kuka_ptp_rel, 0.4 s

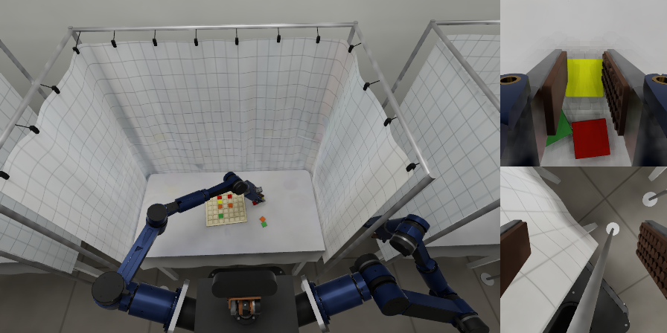R joints 63 -45 -148 -64 -126 -92, 234 -501 303, 28 1 -96, -64 -74 -20, 63. L joints 1 95 -40 -112 46 27, 531 -100 31, 10 -50 -86, -98 -20 0, 22. Camera -118 -6 1337, 55 -2 -83, -4 -100 0

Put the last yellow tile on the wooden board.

R: GRIP(63.5)
L: PTP_REL {A1 -1.22, A2 -1.13, A3 -1.61, A4 -0.13, A5 0.63, A6 -1.02}
L: GRIP(14.0)
